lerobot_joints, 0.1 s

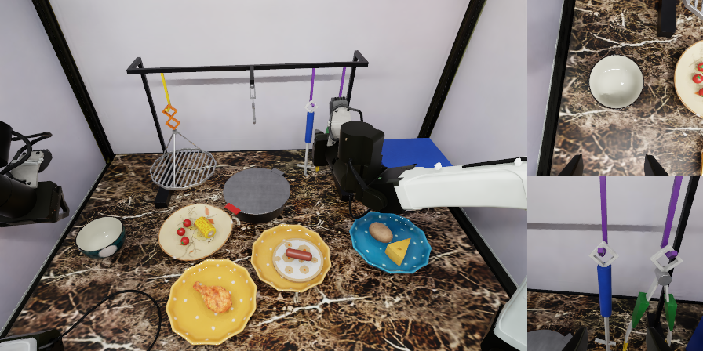R joints 44 96 61 30 37 2, 430 -144 274, 99 9 -8, 9 -100 0, 46. L joints 8 57 66 -68 2 2, 234 426 232, 50 4 -87, 9 -100 0, 46. Camera -173 13 659, 76 -1 -65, -2 -100 -2
{"right_j1.pos": 43.8, "right_j2.pos": 96.0, "right_j3.pos": 60.5, "right_j4.pos": 30.4, "right_j5.pos": 37.1, "right_j6.pos": 2.4, "right_grip.pos": 49, "left_j1.pos": 8.4, "left_j2.pos": 57.3, "left_j3.pos": 66.0, "left_j4.pos": -67.8, "left_j5.pos": 1.5, "left_j6.pos": 2.1, "left_grip.pos": 50}

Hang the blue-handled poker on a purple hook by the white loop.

{"right_j1.pos": 43.2, "right_j2.pos": 87.0, "right_j3.pos": 52.4, "right_j4.pos": 27.4, "right_j5.pos": 32.9, "right_j6.pos": 3.5, "right_grip.pos": 50, "left_j1.pos": 8.4, "left_j2.pos": 57.3, "left_j3.pos": 66.0, "left_j4.pos": -67.8, "left_j5.pos": 1.5, "left_j6.pos": 2.1, "left_grip.pos": 49}
